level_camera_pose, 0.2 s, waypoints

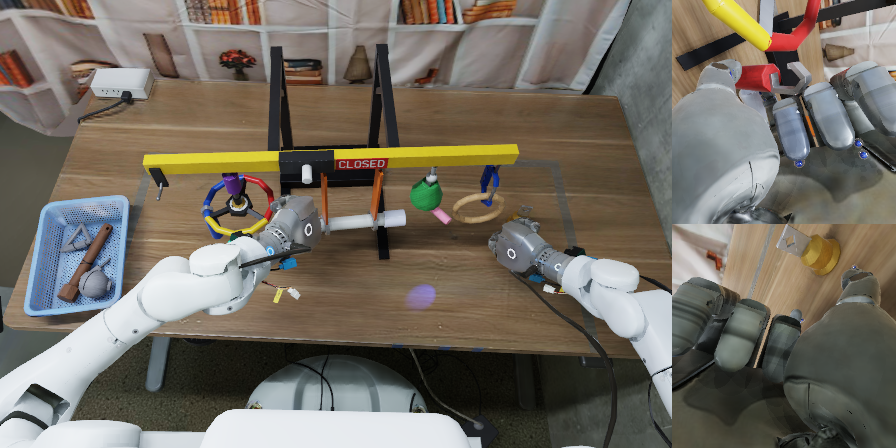R 399 946 504, 42 53 73, 87 -1 -50, 55, tips -62 -128 238, -59 -193 236, -27 -142 137, -6 -144 132, 16 -145 128. L -98 825 463, -43 69 58, 76 -8 65, 20, tips -46 154 225, -46 184 226, -21 153 128, -1 156 123, 20 157 118. Camera 1015, 0 87 50, 100 0 0
R600737376542553573587499450055t500500500i500500500m500500500r500500500l500500500 L475706366457569558576492565020t500500500i500500500m500500500r500500500l500500500

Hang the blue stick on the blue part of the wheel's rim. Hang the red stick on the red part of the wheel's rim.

R601739380542552574587500451058t500499500i500501500 L475706366457569558576492565001
